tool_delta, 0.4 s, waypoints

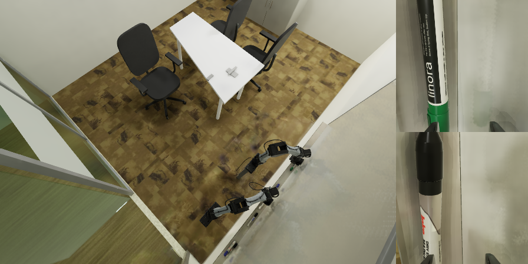R 571 1660 75, 31 91 -28, 66 -42 -63, 28. L 891 1667 398, 31 90 -31, 66 -44 -61, 28. Camera 1735, 0 92 40, 100 0 0

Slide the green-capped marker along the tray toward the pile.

R496485532503495504505 L517495514499501501501
